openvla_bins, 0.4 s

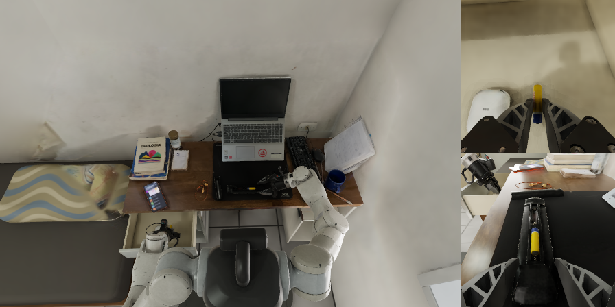R 155 189 1349, -85 29 44, 2 -82 57, 47. L -325 411 1340, 4 4 100, 100 5 -4, 10. Camera 1239, 0 -56 -83

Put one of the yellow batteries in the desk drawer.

128 128 128 128 128 128 78 128 134 138 125 127 129 62
